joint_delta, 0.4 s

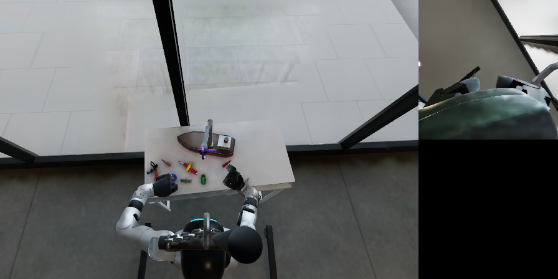R joints -28 -11 -24 46 41 54 79, 280 -143 190, 6 -8 99, 81 59 0, 23, tips -29 70 131, -24 95 129, -57 44 58. L joints -27 61 -49 20 100 -14 60, 281 190 37, 47 1 -88, -17 -98 -10, 38, tips 25 55 122, 25 98 127, 50 34 46. Camera 26 -8 1100, 42 -2 -91, -2 -100 1

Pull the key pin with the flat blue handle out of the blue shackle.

R500500500500500500500506t500500500i500499500 L500489500519506506509496t500500500i500500500
